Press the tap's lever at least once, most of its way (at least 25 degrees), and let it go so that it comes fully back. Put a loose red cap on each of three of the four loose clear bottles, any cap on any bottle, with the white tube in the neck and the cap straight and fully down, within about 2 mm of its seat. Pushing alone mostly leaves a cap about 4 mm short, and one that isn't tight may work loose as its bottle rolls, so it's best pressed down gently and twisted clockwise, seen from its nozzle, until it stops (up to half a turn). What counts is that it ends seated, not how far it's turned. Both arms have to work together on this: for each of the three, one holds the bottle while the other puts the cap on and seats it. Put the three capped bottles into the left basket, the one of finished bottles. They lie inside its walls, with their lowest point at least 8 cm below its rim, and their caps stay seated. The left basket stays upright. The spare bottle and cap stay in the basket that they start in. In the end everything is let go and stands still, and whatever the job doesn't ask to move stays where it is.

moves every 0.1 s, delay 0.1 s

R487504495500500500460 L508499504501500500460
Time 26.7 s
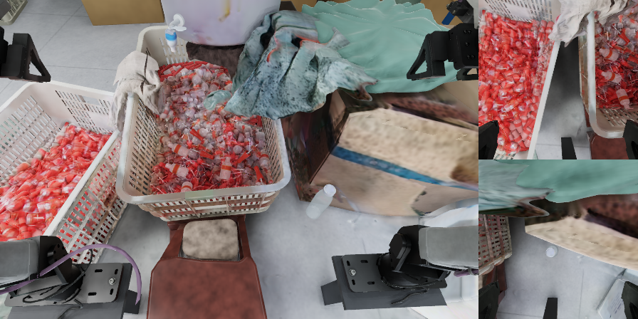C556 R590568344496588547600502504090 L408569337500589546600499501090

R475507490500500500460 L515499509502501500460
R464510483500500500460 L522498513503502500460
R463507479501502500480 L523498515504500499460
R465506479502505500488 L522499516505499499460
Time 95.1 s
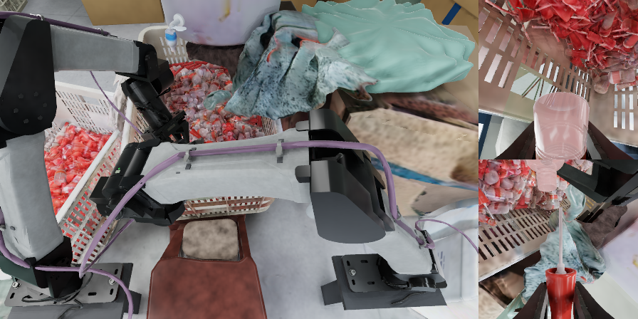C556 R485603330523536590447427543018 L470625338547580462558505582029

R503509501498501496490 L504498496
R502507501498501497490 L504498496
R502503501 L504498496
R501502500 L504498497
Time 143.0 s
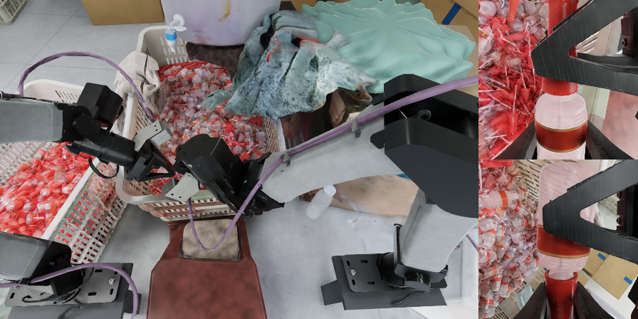C556 R470615335443542571436424493018 L464623326572569506539467414029

R498501499
R498500499 L501499499
R498500499 L501499499
R498500499 L501499499
R498500499 L501499500
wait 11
R499500499500499500531
R500500499500499500531
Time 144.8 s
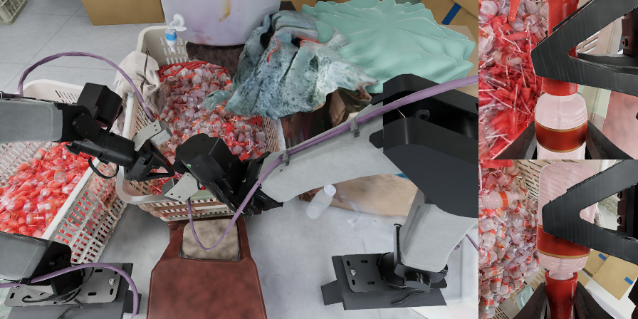C556 R470615335442542570436424493023 L464622326572569506539467414029

R500500500496498500525
R506497506493500500500 L497503498
R508496509487499500500 L496504497498499503490
R510494509482498500500 L496504497498499503490
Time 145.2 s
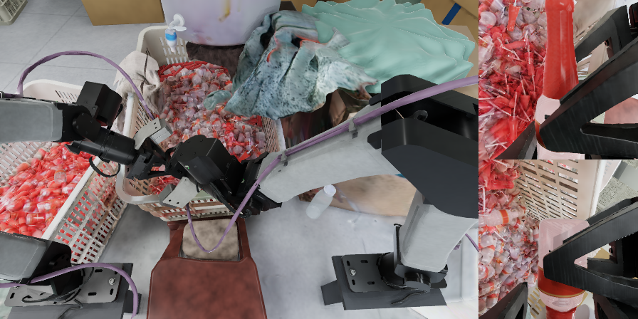C556 R467618332437548561436424494048 L465621326574566507537467413029

R510491507478497500500 L497504497498499503490
R509487505477496501500 L497504497498500503490
R509488503476496501500 L497504498499500503490
R511492501475495500500 L497503499
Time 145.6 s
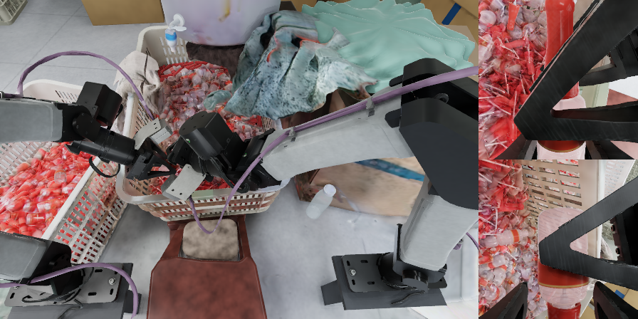C556 R467617333433559544436423506048 L465622326574567506538466414029

R512495500474495499500 L498502500
R512494499474495498500
R511494498474494498500
R511498497474494498500
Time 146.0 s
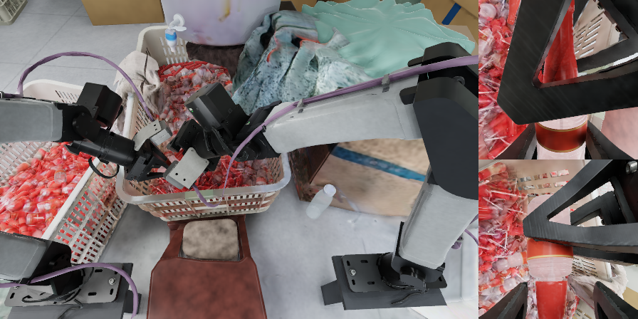C556 R467615334429566522436425518048 L464622326573569506539467414029

R512505496473494496500
R511508496472493495500
R511507496472493495500
R511504497472493496500
